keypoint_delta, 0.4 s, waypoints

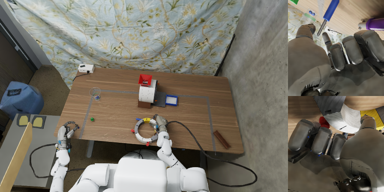R 83 1291 584, -43 86 26, -51 1 -86, 44, tips -40 -146 235, -36 -200 236, -9 -152 134, 12 -153 130, 32 -157 124. L -513 1254 540, 51 50 70, -79 -4 61, 21, tips -52 153 226, -51 183 227, -23 155 127, -2 156 126, 18 164 119. Camera 1329, 1 84 54, 100 -1 0

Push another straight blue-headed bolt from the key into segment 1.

R499503500503501504498500496t500500500i500500500m500500500 L502503502497501503504501497t500501500i500500500m500500500
